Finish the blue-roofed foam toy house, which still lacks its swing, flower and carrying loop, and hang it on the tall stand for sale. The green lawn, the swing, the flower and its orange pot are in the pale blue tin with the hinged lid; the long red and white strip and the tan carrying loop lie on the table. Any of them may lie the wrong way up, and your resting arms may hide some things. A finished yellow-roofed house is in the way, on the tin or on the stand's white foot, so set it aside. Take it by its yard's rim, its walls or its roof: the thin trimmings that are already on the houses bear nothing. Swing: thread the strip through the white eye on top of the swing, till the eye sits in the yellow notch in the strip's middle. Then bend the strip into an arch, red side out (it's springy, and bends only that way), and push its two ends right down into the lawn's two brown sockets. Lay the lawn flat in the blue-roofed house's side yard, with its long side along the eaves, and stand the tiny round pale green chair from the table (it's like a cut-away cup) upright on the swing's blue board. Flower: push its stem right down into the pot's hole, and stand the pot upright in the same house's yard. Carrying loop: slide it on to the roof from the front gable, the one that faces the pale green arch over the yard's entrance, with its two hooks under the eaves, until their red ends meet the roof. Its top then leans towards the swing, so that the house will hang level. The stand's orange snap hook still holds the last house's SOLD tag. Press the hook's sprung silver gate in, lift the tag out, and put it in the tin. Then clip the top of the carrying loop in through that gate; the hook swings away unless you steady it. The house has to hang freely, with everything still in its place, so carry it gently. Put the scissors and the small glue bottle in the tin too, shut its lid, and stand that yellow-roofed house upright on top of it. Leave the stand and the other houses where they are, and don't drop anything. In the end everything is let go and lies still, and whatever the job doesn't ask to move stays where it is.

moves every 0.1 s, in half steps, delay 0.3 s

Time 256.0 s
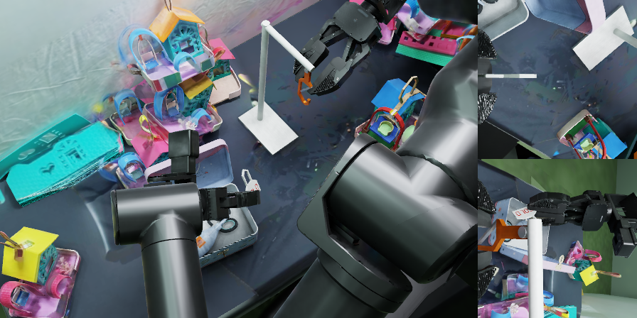C563 R531705395435550443436505577024e625609450 L506737351555573540583447482003e495663256

L481516485492494501500
L484514489494494501500
L487510494496496503500
L489508494496496501500
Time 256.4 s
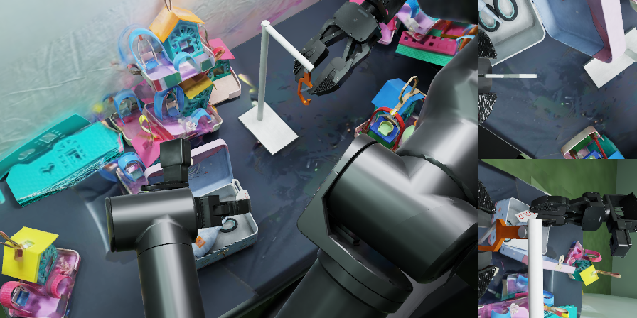C563 R531705395435550443436505577024e625609450 L501741347551577539585448490003e495663256

L491508495
L491508497498498500500
L493506497498498500500
L493506497
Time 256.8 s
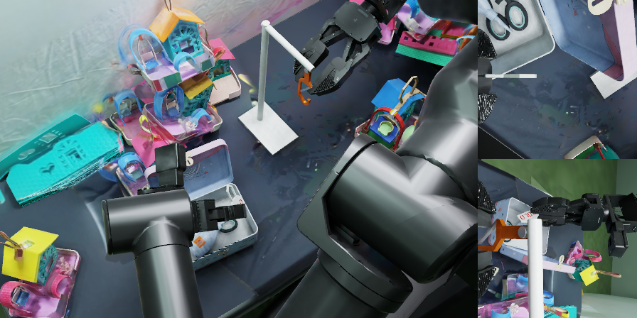C563 R531705395435550443436505577024e625609450 L499742346550578538585448494003e495663256

L493506497498498502500
L496502499
hold
hold
